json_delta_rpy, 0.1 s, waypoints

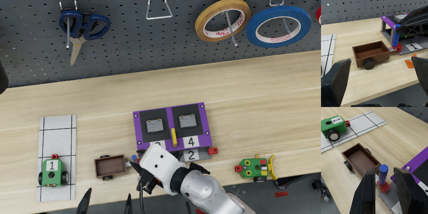R 264 88 65, 52 71 -47, 81 -59 0, 22. L 195 151 57, 95 -23 -22, -24 -97 0, 75. Camera 107 55 787, 35 -3 -94, -10 -100 0

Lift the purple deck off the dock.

{"right": {"position": {"x": -3.6, "y": -5.3, "z": 17.3}, "rotation": {"roll": 0.1, "pitch": 0.1, "yaw": -0.1}, "grip": 0.27}, "left": {"position": {"x": 0.6, "y": 1.2, "z": -0.1}, "rotation": {"roll": 0.0, "pitch": 0.5, "yaw": 0.7}, "grip": 0.91}}
